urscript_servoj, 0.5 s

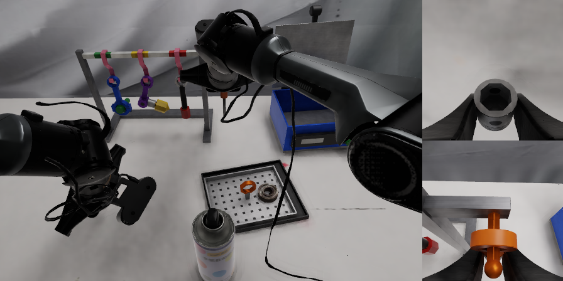R joints 36 135 -127 -33 55 51, 542 -18 155, 67 -2 -74, -3 -100 -1, 16. L joints -31 105 -52 42 42 50, 328 225 55, 36 31 -88, -89 40 -22, 34. Camera 16 -12 480, 73 4 -68, 1 -100 -5
servoj([0.6366, 2.3522, -2.2095, -0.5810, 0.9517, 0.8848]) # right
rq_move(215) # right
servoj([-0.5434, 1.8297, -0.9011, 0.7334, 0.7300, 0.8643]) # left
rq_move(169) # left

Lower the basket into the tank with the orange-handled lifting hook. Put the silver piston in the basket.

servoj([0.6399, 2.3467, -2.2082, -0.5836, 0.9529, 0.8891]) # right
rq_move(243) # right
servoj([-0.5953, 1.6909, -0.7655, 0.9215, 0.4099, 0.4342]) # left
rq_move(196) # left
